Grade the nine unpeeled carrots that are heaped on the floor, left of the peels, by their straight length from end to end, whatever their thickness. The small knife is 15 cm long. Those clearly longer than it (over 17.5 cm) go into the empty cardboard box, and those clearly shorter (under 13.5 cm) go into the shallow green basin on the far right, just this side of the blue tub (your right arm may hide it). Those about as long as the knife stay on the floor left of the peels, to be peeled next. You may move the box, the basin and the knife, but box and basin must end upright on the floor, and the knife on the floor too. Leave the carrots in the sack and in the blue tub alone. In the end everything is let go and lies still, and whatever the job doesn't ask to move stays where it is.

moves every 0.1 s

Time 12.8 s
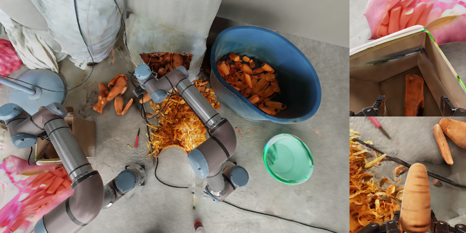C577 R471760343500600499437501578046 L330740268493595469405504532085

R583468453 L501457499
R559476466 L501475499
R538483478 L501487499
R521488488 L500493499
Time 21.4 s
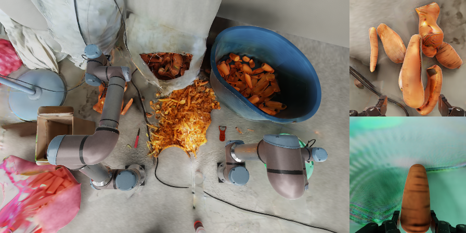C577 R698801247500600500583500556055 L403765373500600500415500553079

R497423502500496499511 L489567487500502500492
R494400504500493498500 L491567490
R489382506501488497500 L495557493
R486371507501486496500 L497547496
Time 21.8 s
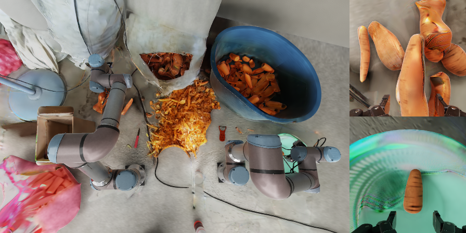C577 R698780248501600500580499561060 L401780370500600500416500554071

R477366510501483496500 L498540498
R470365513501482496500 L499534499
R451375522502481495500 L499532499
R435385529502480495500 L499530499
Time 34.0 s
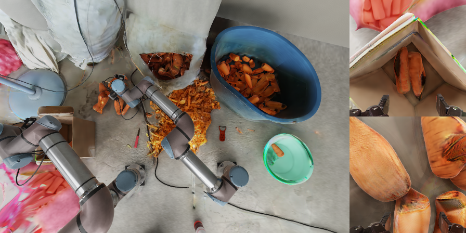C577 R402802370474592528427462557076 L337731270500600500418500557074

R497517504 L523497552
R498513502 L530495570
R499509501500500500460 L536494583
R500507500500500500460 L539494591
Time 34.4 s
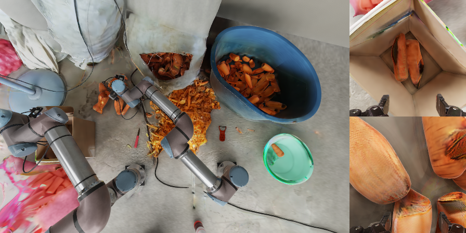C577 R401805371474592528427462557076 L343731285500600500418500557074

R501506500500500500460 L541494595500499500506
R501506500 L542494597500499500506
R501504500500500500460 L543494598500499500507
R503501497499500500460 L544495599500499500507
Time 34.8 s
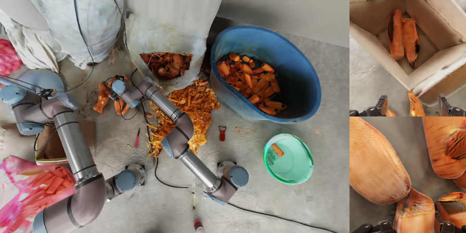C577 R401805371474592529427461557059 L353730308500600499417501556079

R510496502499500499460 L543503598
R516491506499500499460 L543511597
R518474504 L541528592500500500505
R518457502 L538542587
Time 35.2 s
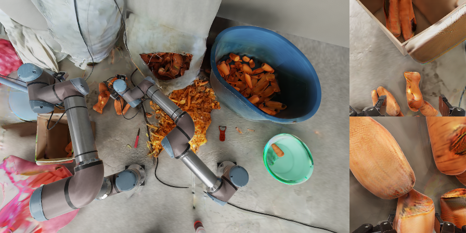C577 R404804371474593528427463557059 L363732331500600499417501556081

R520436496 L534559576501500500505
R522422490 L530572567501499500505
R534413484 L525578556
R544406479499501500490 L522583548
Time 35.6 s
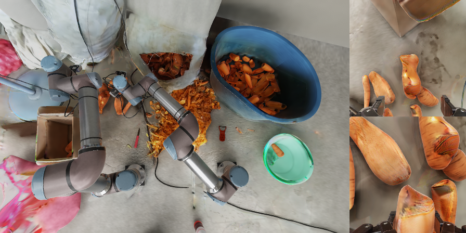C577 R410788370475593528427463557059 L370748347500600500417500556085

R560409472 L518573538
R573415466499500499490 L514562530
R585428460 L510543520
R593440455499500499490 L506527513
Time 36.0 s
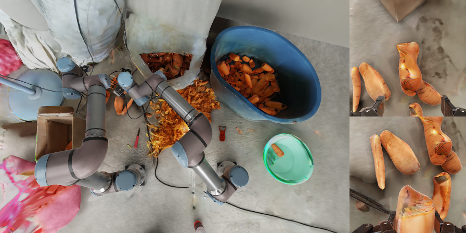C577 R426768362475593527427464558059 L374763355500600500417500555086

R598450451 L504515507
R601457449499500499490 L502507504
R593464453 L501503502
R584470457499500499490 L501502501
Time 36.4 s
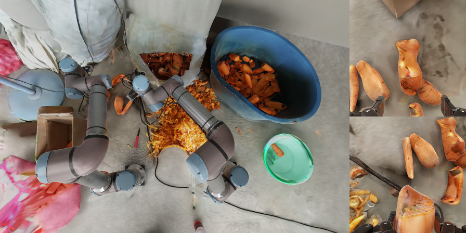C577 R449758351476594526426466558059 L374766356500600500417500555086

R560478469
R539485480
R521491488
R510494494
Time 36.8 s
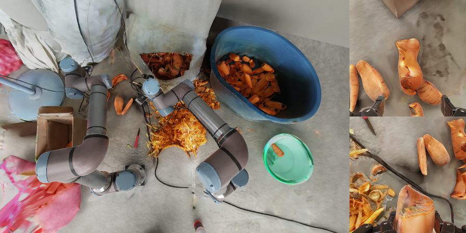C577 R460754345477594525426467558059 L375766357500600500417500555086

R505495497
R502496499
R500497500
R499499501
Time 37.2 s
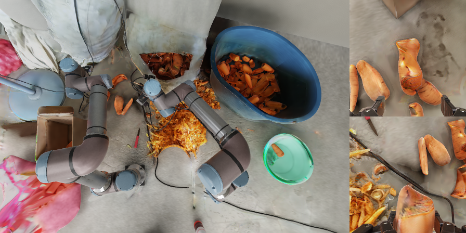C577 R462753344477594525426466558059 L375766357500600500417500555086

R498500501
R498501501
R498501501
R498501501
R499502501
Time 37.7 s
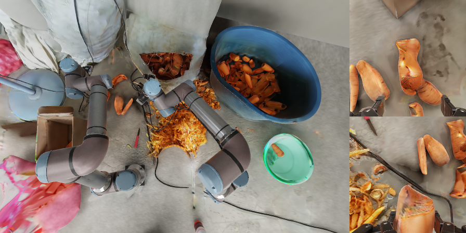C577 R461752344477594525426466558059 L375766356500600500417500555086

R499503500
R500503500
hold
hold
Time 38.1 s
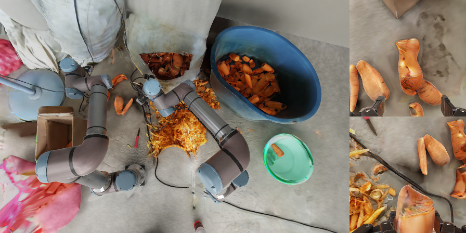C577 R461753344477594525426466558059 L375766356500600500417500555086

hold
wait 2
R520496490500503500490 L497517496500498501500
R540493481500506500490 L494534491500495501500
R568486467500510500490 L492554488500493501500
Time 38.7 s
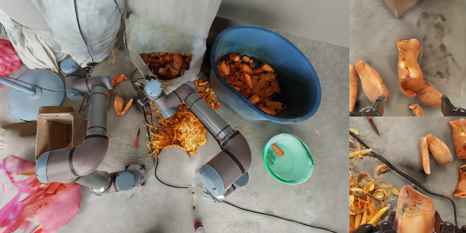C577 R465753342478594525427467560059 L374769356500600500416500554086

R589480458501513500490 L491569485500491500500
R603479450500515500490 L492572487499493500500
R612478446500516500490 L494570490499495500500
R616477445500517500490 L496559493499497500500
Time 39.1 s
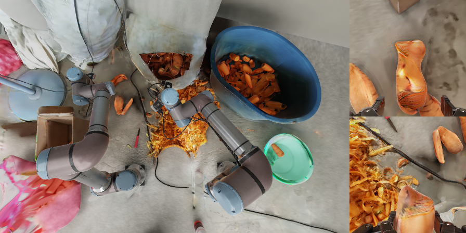C577 R488748332481594528435467568059 L372785353500600500413500549086

R618477445501517500490 L498549496
R619476446501518500490 L499540498
R619474447501518500490 L500535499
R620472449500520500490 L500532499
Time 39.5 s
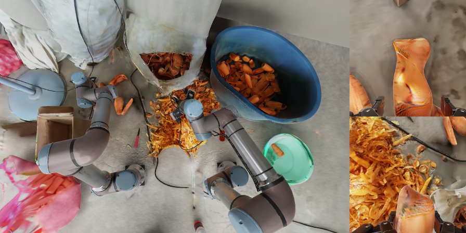C577 R517742319485594531445466577059 L372795352500600500412500548086

R620471451500521500490 L500531499
R620469453500521500490 L500530499
R620468454500522500490 L500529499
R620466456500522500490 L500522499
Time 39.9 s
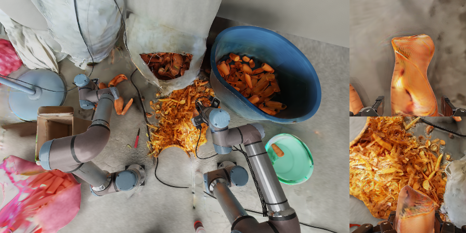C577 R546735308491594533460467585059 L372802352499600500412500548086

R620465457500522500490 L500515500
R619464457500522500490 L500509500500500500460
R619464457500522500490 L500504500500500500460
R618464457500522500490 L500502499500500500460
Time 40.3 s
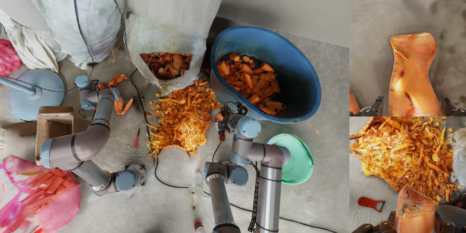C577 R576726298497594533476467591059 L372804352499600500412500548079

R618463457501522500490 L500500499
R618466456501523500490 L503481505500500500460
R618469454501523500490 L507460511500500500460
R617475450501524500490 L510434516500499500460
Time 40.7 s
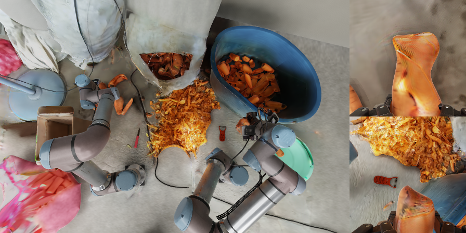C577 R606719288503594533494467594059 L373801353500600499412500548060

R616480446501524500490 L511414521501499500460
R615488442501526500490 L510398519501497500490
R614495438501527500490 L509387517501497500490
R612504433501528499490 L508380515500496500490
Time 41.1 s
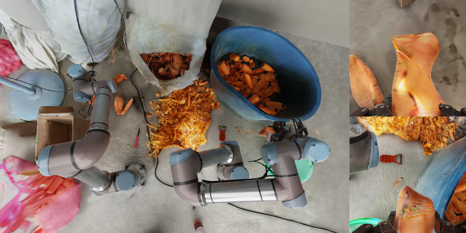C577 R634715275510594532514467593059 L375778357500600500412500547060

R611511430501529499490 L508376514500495500490
R609518426501529500490 L507374513500495500490
R607524424500529500490 L507373512500495500490
R605532423500530500490 L504374504500495500490
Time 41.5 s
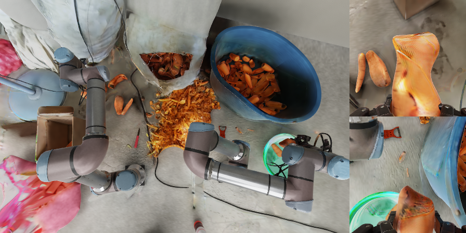C577 R661719258518594529536466587059 L376748361500600499410500543060

R603538424500531500490 L500374497501494500490
R593553430500528500490 L488391472501494500490
R584566437500524500490 L476407449501493500490
R566581450500517500490 L463439424500493500490
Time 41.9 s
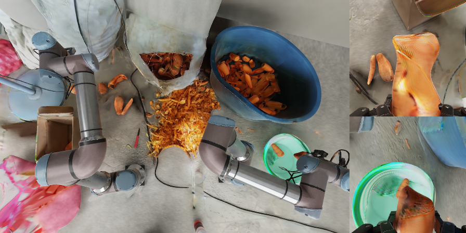C577 R684731241524594524555467577059 L374722356500600499408500538060

R552593460500511500490 L454466408500494500490
R536602472500506500490 L449488398500494500490
R525608480500503500490 L447504393500495500490
R518611486 L446511391500495500490
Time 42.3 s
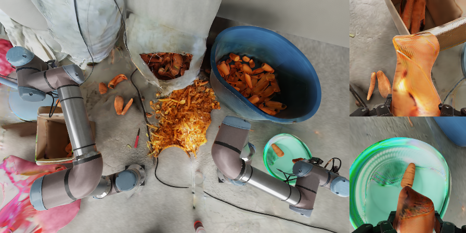C577 R695754233526594522560467573059 L362716332500600499406500534060

R514613489 L445515390500495500490
R511610491 L445516389500495500490
R509606492 L445517389500495500490
R506589495 L446517390501495500490
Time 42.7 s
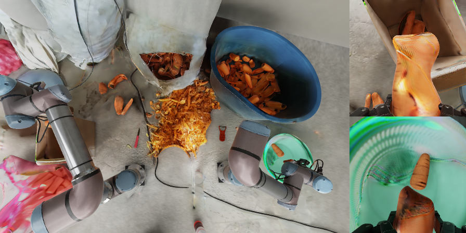C577 R699781230526594522560467572059 L348720306500600499405500530060

R504574497 L446517391501495500490
R502558498 L454515405501496500490
R501548499 L461513419500496500490
R500533500 L474509444
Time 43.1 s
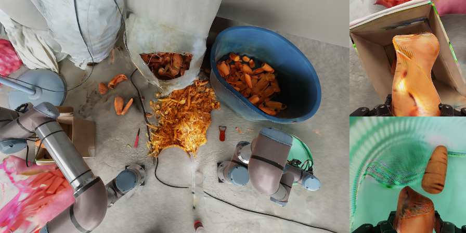C577 R699796229526594522560467572059 L337724282500600500403500526060

R500521500 L483505465
R500511500 L491502481
R500505500 L495501491
R500502500 L498500496
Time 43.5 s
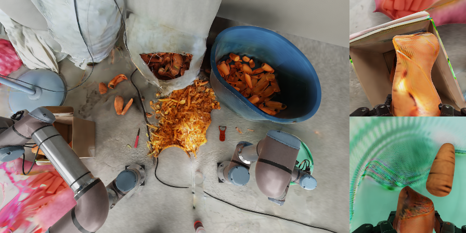C577 R699800229526594522560467572059 L334725276500600499403500525060

L499500499
hold
hold
hold
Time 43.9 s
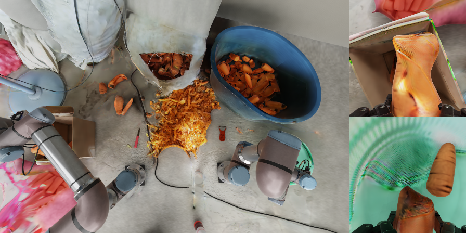C577 R699801229526594522560467572059 L333725276500600499403500525060

R500499500500500500514 L501515503
R500499500500500500514 L502530505501501500490
R500479500500500500514 L502549506
R500459500500500500514 L503563506
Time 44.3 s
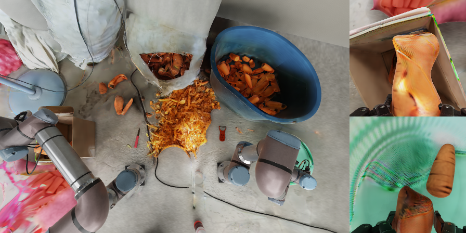C577 R699800230525594522561467572067 L333731276500600500403500525060

R497432502499496500511 L502576504
R493412505499493500500 L502584503
R488397508498488501500 L502590502
R483387511497485501500 L502592501
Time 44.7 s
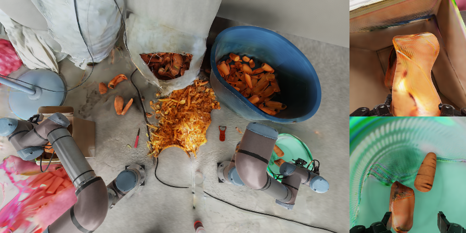C577 R698781230524594523557467575073 L334750277500600500403500526060

R474385517497482501500 L502584500
R465385523497480502500 L502576500
R450395533497478502500 L501561500
R437406541496477502500 L501550500
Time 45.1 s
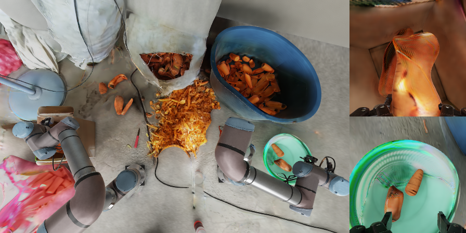C577 R691754235519595524545470584073 L334768277500600500403500526060

R423424550496477502500 L501541500
R412439557496478501500 L501536500
R405453561496479501500 L501532500
R401462564497479501500 L501530500
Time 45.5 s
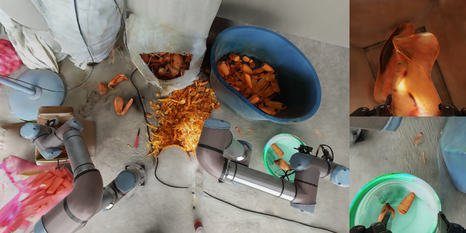C577 R671738249513596524528473592073 L334777277500600500403500526060

R398469564497480502500 L501522500
R396474563497480502500 L501515500
R394479560497480502500 L501509500500500500514
R392483558497480501500 L501505501500500500512
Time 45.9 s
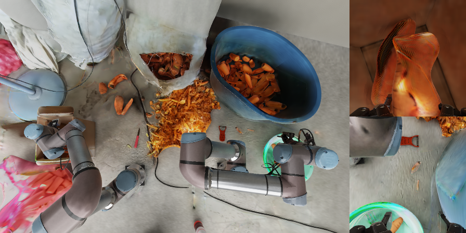C577 R647731265507597524513476596073 L334781277500600500403499526060

R390489555496475500500 L501502501500500500512
R389493552495470499500 L501501501500500500512
R387499548494465498500 L500485500500500500509
R386504546493461497500 L500470500
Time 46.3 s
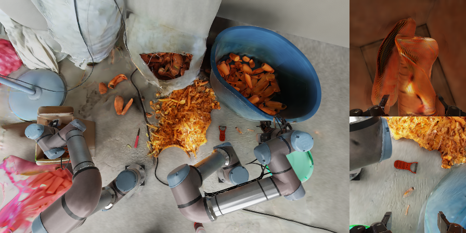C577 R620729278502598521490480597073 L334781277500600500403500526072

R385511543493459496505 L500448500
R384515540493458496505 L499431500
R383519538493458496506 L500415500
R382522537493458496506 L500405500
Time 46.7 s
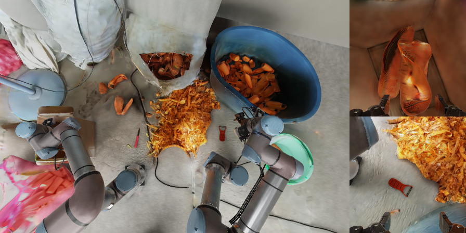C577 R593732289498599515456486589078 L334767277500600500403500526072

R382524536493458496500 L500399499
R382525535494457496500 L500397499
R381525535494457496500 L501406499
R381526535494457496500 L501415499
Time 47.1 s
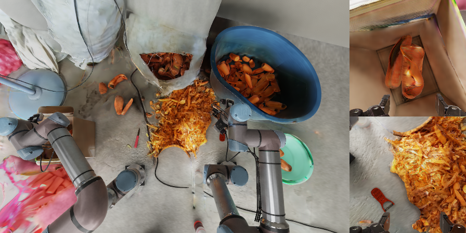C577 R565738298497600508428492568079 L334744278500600500403500526072

R383526534494458496500 L501439498
R385526534493459496500 L501459498
R400522529494464496500 L501476499
R415519525495470497500 L501486499
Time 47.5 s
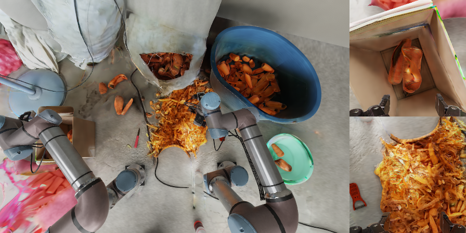C577 R539743306499600502409498541079 L334733278500600500403500526072

R441514517497479498500 L500492499
R463510511498487498500 L500495499
R479506506499493499500 L500498499
R490503504500496499500
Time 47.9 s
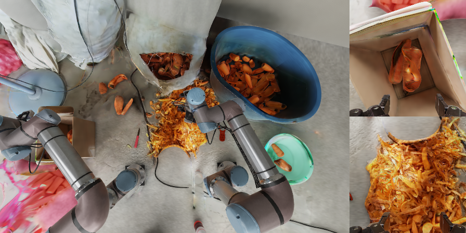C577 R528746309500600500404500528079 L334731277500600500403499526072

R495502502
R497501502
R499501501
L500502500
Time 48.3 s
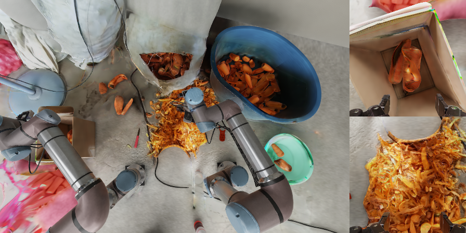C577 R527746309500600500404500526079 L334731277499600501403499526072

hold
hold
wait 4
L506499516501498500500
L512498532502496500500
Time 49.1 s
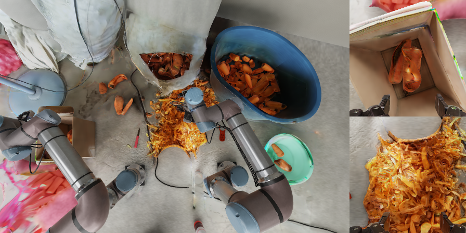C577 R527746309500600500404500526079 L334731278500600501403499525072

L520497555504494499500
L527496573506492499500
L532496586507491499500
L535495594507491499500
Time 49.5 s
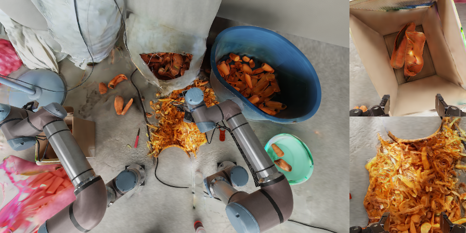C577 R527746309500600500404500527079 L340731293500600505402499519072

L537495598507490500500
L538496600508490500500
L539501601508489500500
L539507601508489499500
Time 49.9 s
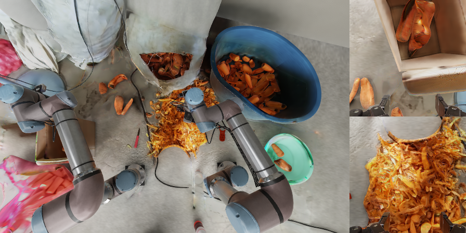C577 R527746309500600500404500527079 L349730317499599511401498511072

L538520598508489499505
L536532594509489499505
L533548587509489499506
L531560580509489499506
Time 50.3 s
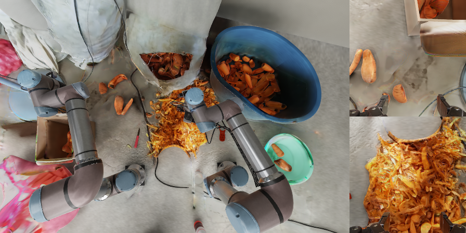C577 R527746309500600500404500527079 L358737340499598518400498502077

L528572571508489499500
L526579566508489499500
L524581560507490499500
L522580555507490500500
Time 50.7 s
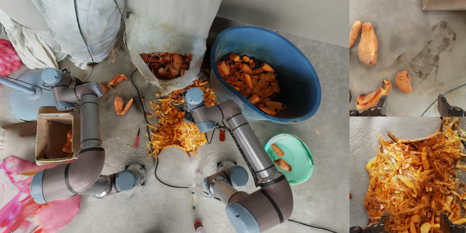C577 R527746309500600500404500527079 L364755357498597524400500492078

L519569546506492500500
L515558538505493500500
L511540526503495500500
L507525516502497500500
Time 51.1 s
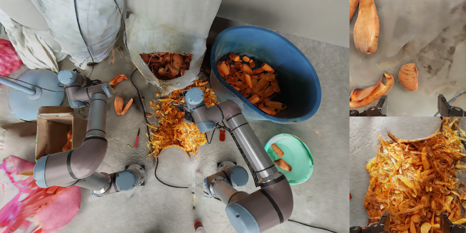C577 R527746309500600500404500527079 L368769366496596528401500486078

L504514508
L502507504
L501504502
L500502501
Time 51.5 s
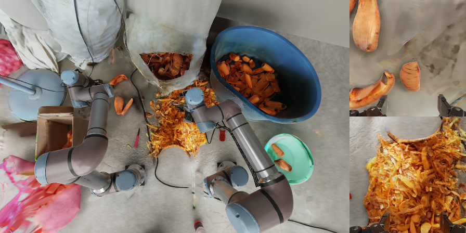C577 R527746309500600500404500527079 L369772368496596529401500485078

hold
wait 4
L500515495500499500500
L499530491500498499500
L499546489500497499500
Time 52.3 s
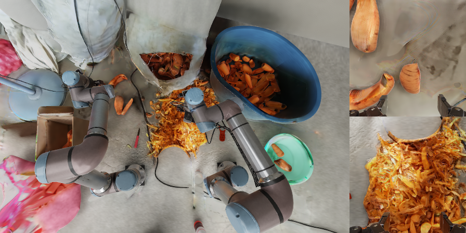C577 R527746309500600500404500527079 L369775367496596529401500485078

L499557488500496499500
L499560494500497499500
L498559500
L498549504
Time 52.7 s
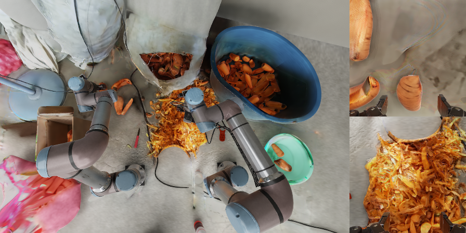C577 R527746309500600500404500527079 L368789365496596529402501482078

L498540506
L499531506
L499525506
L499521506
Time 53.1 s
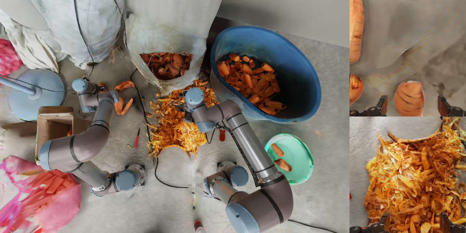C577 R527746309500600500404500527079 L368797367496596529402501482078

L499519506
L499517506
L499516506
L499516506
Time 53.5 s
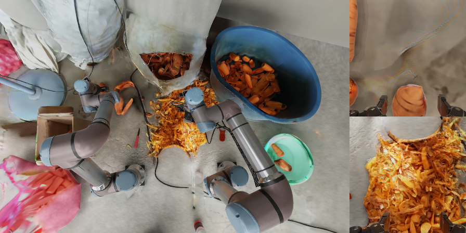C577 R527746309500600500404500527079 L368802368496596528402501482078

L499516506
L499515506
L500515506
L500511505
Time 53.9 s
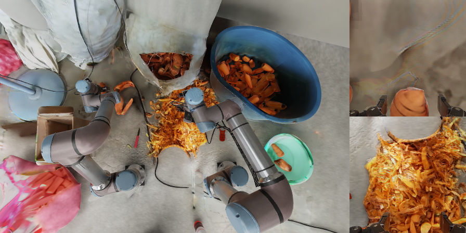C577 R527746309500600500404500527079 L368806369496596528402501482078

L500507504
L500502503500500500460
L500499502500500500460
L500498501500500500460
